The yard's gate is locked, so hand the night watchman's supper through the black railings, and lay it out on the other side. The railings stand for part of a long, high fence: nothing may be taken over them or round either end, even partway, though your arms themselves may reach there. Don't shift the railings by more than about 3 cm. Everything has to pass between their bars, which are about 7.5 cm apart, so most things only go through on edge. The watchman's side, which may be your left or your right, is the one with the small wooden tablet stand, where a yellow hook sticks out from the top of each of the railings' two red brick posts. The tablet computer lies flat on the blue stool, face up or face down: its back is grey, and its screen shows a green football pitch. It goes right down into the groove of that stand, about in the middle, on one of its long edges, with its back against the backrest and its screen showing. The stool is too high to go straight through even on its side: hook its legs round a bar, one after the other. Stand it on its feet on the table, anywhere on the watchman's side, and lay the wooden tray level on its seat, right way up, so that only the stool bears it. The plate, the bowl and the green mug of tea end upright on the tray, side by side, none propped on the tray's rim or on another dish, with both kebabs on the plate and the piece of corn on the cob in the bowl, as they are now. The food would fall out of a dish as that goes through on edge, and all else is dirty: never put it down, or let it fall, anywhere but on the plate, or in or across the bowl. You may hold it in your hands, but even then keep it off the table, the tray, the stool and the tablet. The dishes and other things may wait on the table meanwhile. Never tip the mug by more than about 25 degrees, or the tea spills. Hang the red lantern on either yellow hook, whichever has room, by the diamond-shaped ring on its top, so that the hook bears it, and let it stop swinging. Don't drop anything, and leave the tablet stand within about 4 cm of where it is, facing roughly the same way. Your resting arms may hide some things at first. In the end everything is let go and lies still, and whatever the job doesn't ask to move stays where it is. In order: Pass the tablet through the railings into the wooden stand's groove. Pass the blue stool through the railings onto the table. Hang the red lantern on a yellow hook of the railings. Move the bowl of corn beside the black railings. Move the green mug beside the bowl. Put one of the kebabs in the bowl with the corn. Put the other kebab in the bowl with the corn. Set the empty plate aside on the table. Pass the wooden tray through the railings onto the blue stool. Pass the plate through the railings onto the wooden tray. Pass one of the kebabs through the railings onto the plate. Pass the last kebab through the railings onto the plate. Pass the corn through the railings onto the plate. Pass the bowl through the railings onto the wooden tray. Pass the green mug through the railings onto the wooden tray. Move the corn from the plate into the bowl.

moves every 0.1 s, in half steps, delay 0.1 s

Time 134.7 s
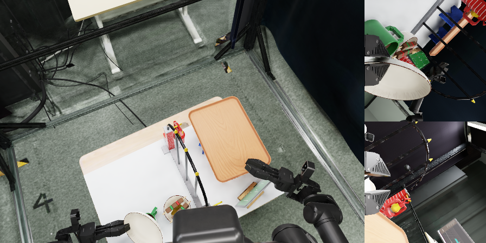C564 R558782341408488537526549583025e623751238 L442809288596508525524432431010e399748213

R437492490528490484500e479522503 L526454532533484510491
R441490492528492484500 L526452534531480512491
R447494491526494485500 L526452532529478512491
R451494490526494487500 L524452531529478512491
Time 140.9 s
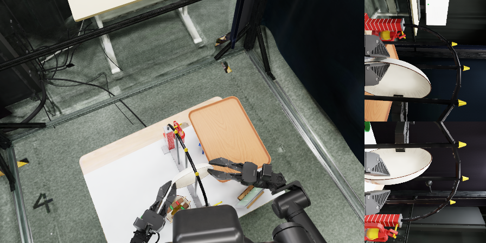C564 R521779338402500520520500598022e613762244 L487779322545501589589498455010e431755190

R500498500500500500483
R501498504500502500490
R501498504500500498490
R501498504500500498490
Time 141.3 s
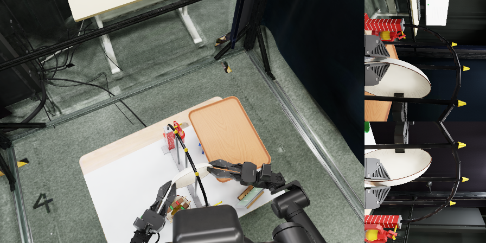C564 R521779337402500519519500598011e613762244 L486779322545501589589497455010e431755190

R501498504
R504500503
R504500503
R504500503
R502498502
R502498502
R502498502
R502500502
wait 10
R502498502 L498500500498500500515
L498500500498500500515
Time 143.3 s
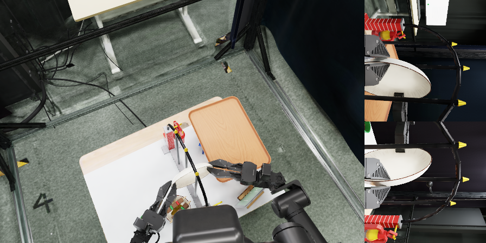C564 R521779337402501519519500598011e614762245 L487779322545501589589497455011e431755190

L496500499500498500513
R496498497 L494502501500498500505
R496498497 L486504486
R497496496 L480504471
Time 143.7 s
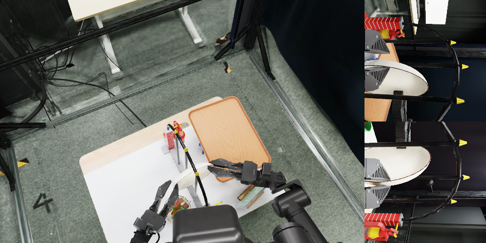C564 R521779338402502520520499598010e614762245 L487778321546501589589498454023e431754189

R499496496 L474508464
R498496498 L472506464
R513498506 L478514471496504503513
R531500512 L485522476496510503512
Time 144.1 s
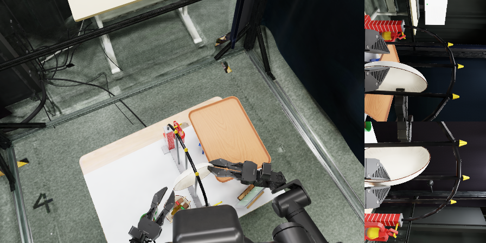C564 R522779338402502519519500598010e614761245 L483778314546501589589498454025e428749186

R549498523 L486536480495518507510
R559496528 L489552478493526509500
R562496532 L488562484490530513500
R562494532 L489566491488530515500
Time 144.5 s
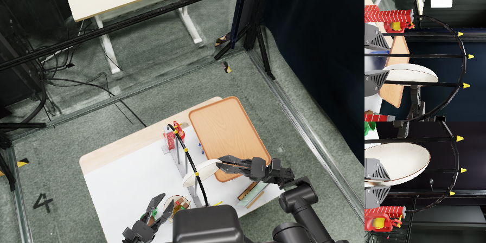C564 R532780343402502519519500598010e616760248 L482785309560507580580499440035e420747189

R563494530 L489566494484526516500
R565494531 L486564496482522516500
R553498527496504501491 L487556494482520518500
R543498524492506501491 L487554494479518519500
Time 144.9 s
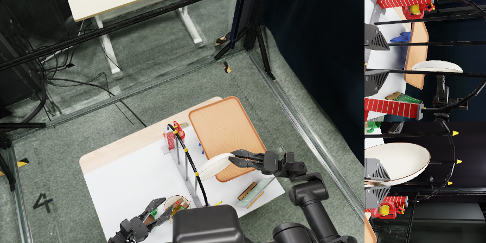C564 R544780349402501520520501598010e618759251 L481798306573522565567499425035e409746196

R530508520480510501491 L487544494479512521500
R523516521471514502491 L485538494479510523500
R514520520467516504491 L483528488478506527500
R511520524467516504491 L480524485478504529500
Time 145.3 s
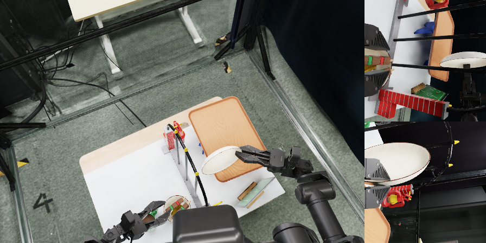C564 R551782354404504528529516594010e621756251 L479807304573544552559497420035e401742202

R509522525467516504491 L484514484480500530500
R506522529467516504491 L484508486484498530500
R504522531467514504491 L491502489489498523500
R502520533467514504491 L497502496492498517500
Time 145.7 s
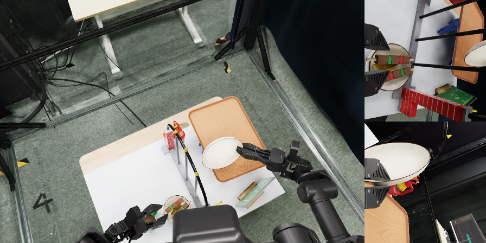C564 R553788361408511539540540583010e623755252 L475811300562565544559498420035e395736205

R500518534467516504491 L500506502494498511500
R500516534467514504491 L505504507
R499512536469514504491 L503506506
R501512540469516504491e486512530 L499504504
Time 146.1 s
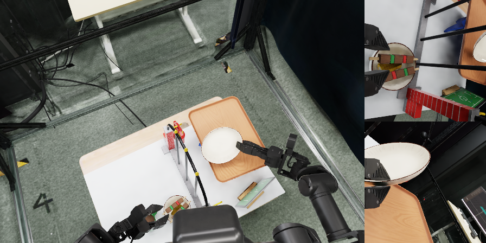C564 R554794368413521546548559565010e623754256 L476812300558570542560499420035e394736207

R497512538467516504491e482516532 L494504503
R497508540469516506491 L494504503
R497502540469516506491 L494504503
R497504540469516506491 L494504503
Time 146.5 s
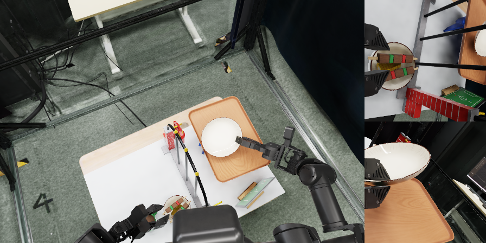C564 R555798375419532549554573541010e620756262 L476812300558570542560499420035e394736208

R495498538469516508491 L496504503
R495498538469516508491 L496502503
R495496536469516506491 L496502501
R496492534469516506491
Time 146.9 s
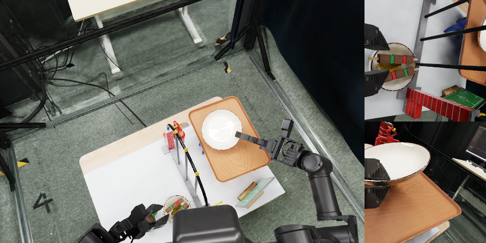C564 R556801382425543550556581515010e616758271 L476812300558570542560499420035e394736208

R494490531469516508491
R494490529471516508491
R491490519483510506491
R490492513483508506491
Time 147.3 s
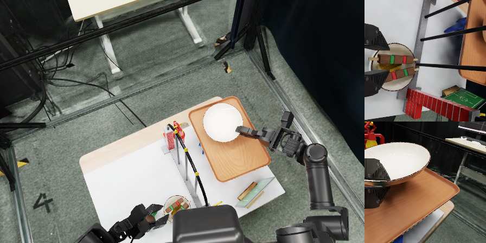C564 R557801387429552548555583490010e612759279 L476812300558570542560499420035e394736208

R492498513475512505491
R492494513483508506491
R489496509489506507491
R493506505487508504491
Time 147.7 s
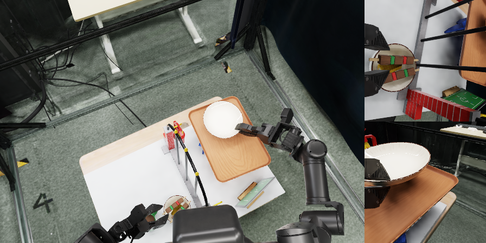C564 R557802389432557545552582475010e609759283 L476812300557570543560499420035e394736208

R491508505490506503491
R490506503494502503491
R490500503
R492498501
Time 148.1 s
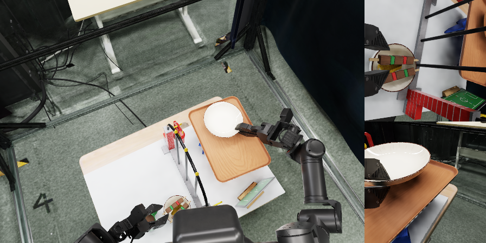C564 R557804390433560544551580468010e608759284 L476812300557570543560499420035e394736208

R492494501
R492494501
R492496501
R492496501
R492496501
R492496501
R492496501
R494496501
R496496501
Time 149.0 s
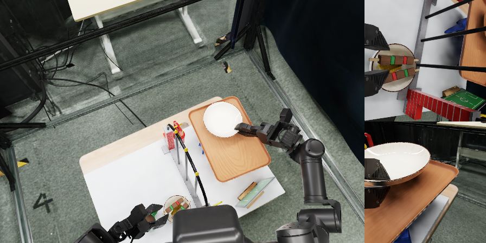C564 R557804390432560543550580468010e608759284 L476812300557570543560499420035e394737208

R498496502
R498498500
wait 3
R498510502500500498491 L509510507
R499520504499500496491 L517520512
R501528504497500494491 L524526517500502500500
R501526506497500494491 L526528520
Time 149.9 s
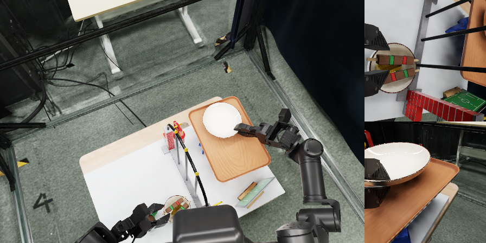C564 R556806390433561543551579468010e607759285 L478815302557570542560499420035e394739210

R499514504499500496515 L522520519
R500504502500500498515 L516514514
R502500502500500500513 L513510512
R504504499498500498506 L511510508
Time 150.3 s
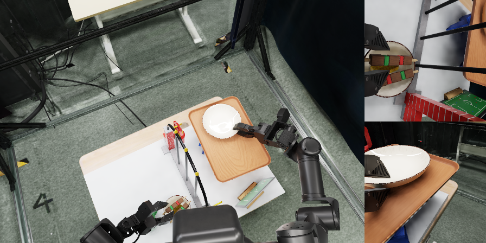C564 R556808391434562543553578467020e607759286 L481819304557571542560499420035e396745213

R515494490 L507504505502502500465
R527484481 L504500503500502500465
R544474473500500498520 L504498503500500500473
R551470468500500498520 L502498502500500500480
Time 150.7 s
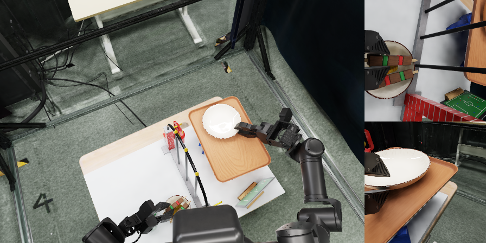C564 R558804390434561543552579467026e609758284 L482820305557571542560499420021e397747214

R535480462507490495516 L502498500502500500480
R514488457515480494507 L502498500502500498480
R490496450519472494500 L504480501
R480502449521470493500 L502464502
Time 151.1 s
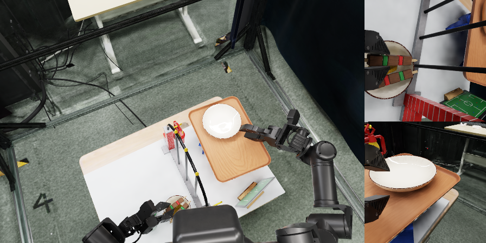C564 R562798383430558542555581480043e614757279 L482820305557570542560500420021e396746214

R471504448521470493500 L498442514498506498490
R466504449521470493500 L491434525497508496490
R480506467513482496500 L490450527503504496490
R478506467513482496500 L494466529503508496490
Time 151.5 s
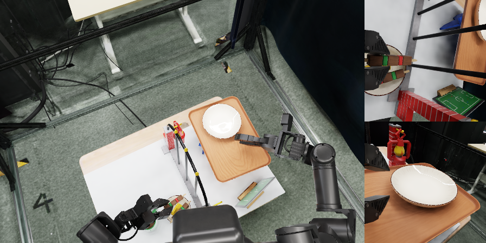C564 R555797374424554536559581504044e616757276 L481810308560570539557496418021e394745217

R467506457519474494500e521488481 L498470528497514492490
R456506450523468495500e527484479 L486462543502518498490
R462510451523468493500 L484458542505522505490
R460510450523468495500 L487456537507518509490
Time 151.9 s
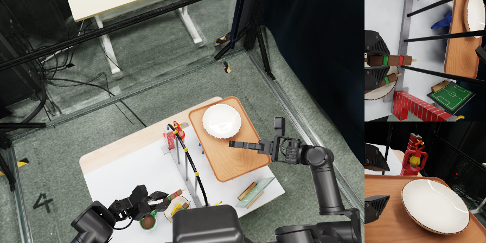C564 R547795366418549529557578527044e619755273 L480804313566569531548494413021e391744224

R462506455523468495500 L492456531507510507490
R464508455523470495500 L504466519506506503490
R465506459523470495500 L508480513
R465508459523468495500 L507492505
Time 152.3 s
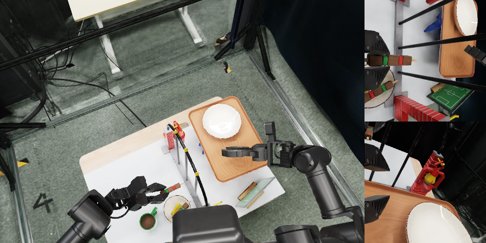C564 R538794358413546519548570553044e622753271 L478797318564570530543499410021e389743231

R467506461525468495500 L506494501
R470504466525468495500 L504496499
R472504466523468497500 L504496499
R474504470523470497500 L504498499
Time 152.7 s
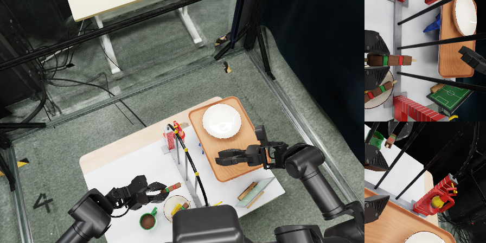C564 R531794350411544506534558574044e624750272 L478797319564570530542499409021e389743232

R475502473523470495500 L504498499
R477502475525468495500 L504498499
R479500479525468497500 L504498499
R481502479525470497500 L504498499
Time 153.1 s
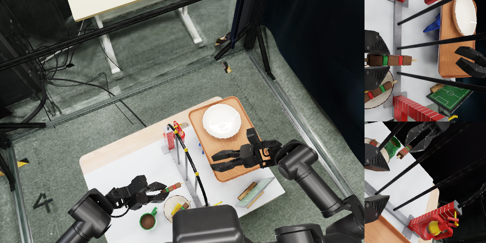C564 R525792344411545493515544589044e625748275 L478797319564570530542499409021e389743232

R484502482525470497500 L504498501
R486502482523470497500
R486502486523470497500
R487502488525470497500
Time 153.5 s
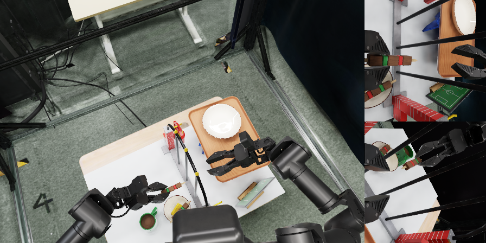C564 R521791340414548481494528596044e624748279 L479797318565570529542499409021e389743232

R485502488525470497500
R493504495514482498500
R492502497512484498500
R495504495516480498500
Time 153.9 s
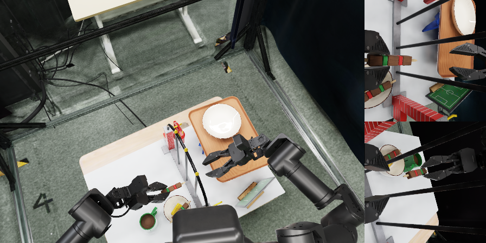C564 R519791337419552472477514596044e622748282 L479797319565570530542499409021e389743232

R493502495514482500500
R494506497514484498500
R493508495516480498500
R490508497512484498500
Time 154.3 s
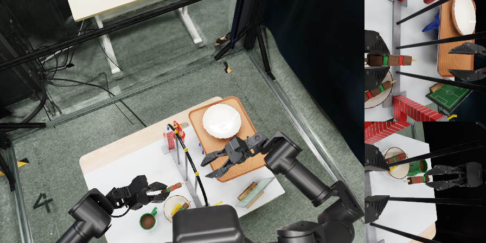C564 R517791335423555467463504593044e620748285 L479797319565570530542499409021e389743232

R492510499508490499500
R496506501504496499500
R500508502
R501506504
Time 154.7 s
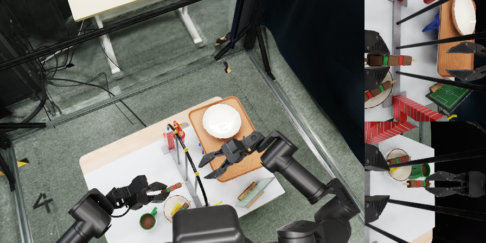C564 R516791335426557464456500590044e618749287 L479797319565570530542499409021e389743232

R502506502
R502506502
R502506502
R502506502
R502506502
R502506502
R502504502
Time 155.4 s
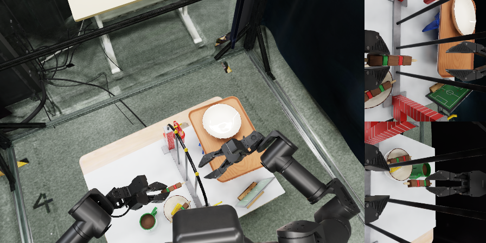C564 R516791335426557465457500590044e618749287 L479797319565570530542499409021e389744232

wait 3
R490510497 L515500506
R481518491 L529502512498500502490
R476520487 L546500520
R478520487 L553496525
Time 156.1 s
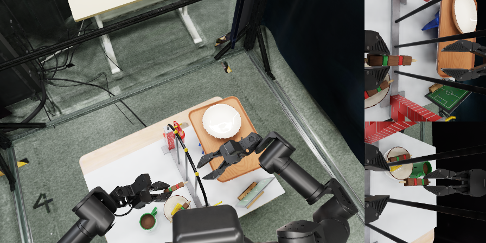C564 R514794334426558465457500590044e617750287 L482797320564571529542498409021e391747236

R479516489 L553496525
R481514489 L547496524
R485512492 L540498521
R489510492 L534498519
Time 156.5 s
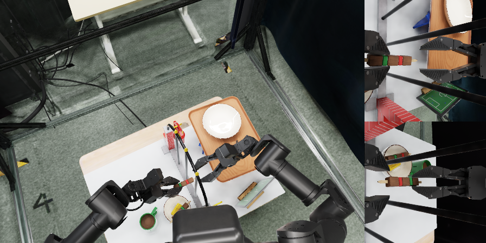C564 R510797332426558465457500590044e615752287 L492797324564571529542499409021e397755244

R493506495 L521500513
R498504498 L517500510
L517502510
L517502510
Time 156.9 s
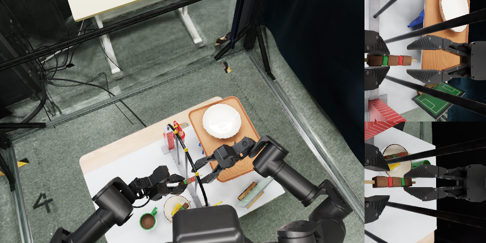C564 R509797332426558465457500590044e614752287 L497797326565571529542499409021e401759249

L513502508
L511502508
L511500508
L509502509
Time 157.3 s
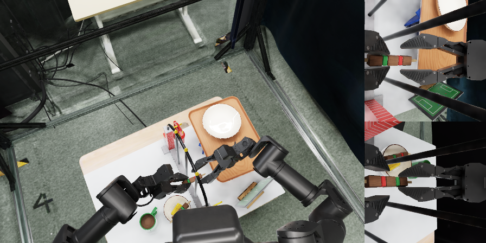C564 R509798332426558465457500590044e614753287 L500797328565571529542499409021e403760252

L511502509
R498500500502500500460 L505502505
R498500500502500500460
R500498498500500500465
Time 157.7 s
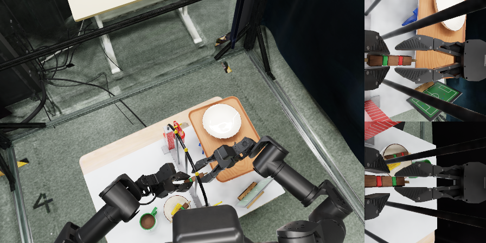C564 R509798332426558465457500590028e614753287 L502797329564571529542499409021e405761254

R500498500500500500480
R500498500500500500480
R500498500500500500480
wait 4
L500500500500500500516
L500500500500500502516
L500500500500500502514
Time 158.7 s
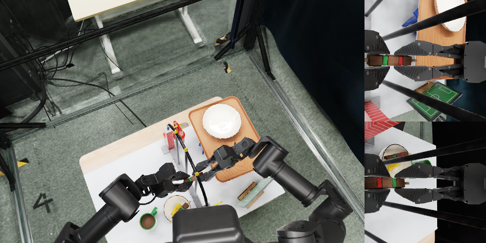C564 R509798331426558465457500590021e614753287 L502797329564571529542499409026e405761254

L499496504502500500506
R517502508 L488484498
R532504516 L475472493
R553504525 L464468483498496498509
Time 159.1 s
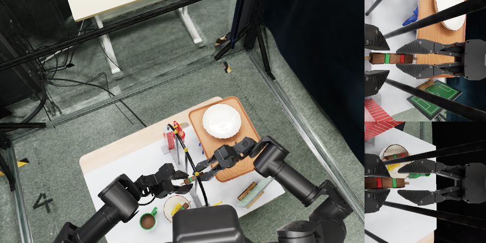C564 R510798332426558465457499590021e615752287 L501795328565571528541498409035e404761252

R561504528 L463466473497494494509
R567504531 L475498460492492487507
R567504531 L488526452488490480500
R555500543500508500490 L491552444488488482500
